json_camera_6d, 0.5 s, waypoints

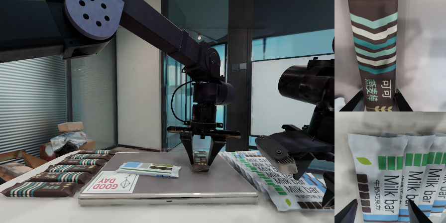R 259 134 272, 2 94 34, 2 -34 94, 57. L 81 126 374, -5 100 7, 98 6 -19, 34. Camera 181, 0 -100 -5
{"right": {"position": [0.259, 0.134, 0.272], "rotation": [-1.000, 0.007, 0.025, 0.021, -0.342, 0.939], "gripper": 0.057}, "left": {"position": [0.081, 0.126, 0.374], "rotation": [0.195, -0.055, 0.979, 0.980, 0.059, -0.191], "gripper": 0.034}}

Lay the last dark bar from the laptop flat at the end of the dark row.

{"right": {"position": [0.266, 0.045, 0.273], "rotation": [-0.874, -0.485, -0.037, 0.051, -0.168, 0.984], "gripper": 0.056}, "left": {"position": [0.019, 0.085, 0.350], "rotation": [0.414, -0.048, 0.909, 0.909, 0.067, -0.411], "gripper": 0.000}}
